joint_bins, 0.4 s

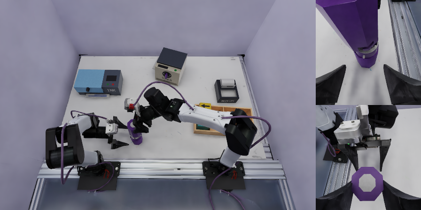R joints 58 97 72 -14 -35 -17, 164 122 167, -15 85 -51, 99 9 -14, 58. L joints 11 79 27 -59 73 114, 149 173 70, 6 -96 -27, -100 -6 -1, 82. Camera -150 10 957, 47 1 -88, 0 -100 -1

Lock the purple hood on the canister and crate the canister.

135 119 111 146 148 146 50 128 129 129 127 126 129 244
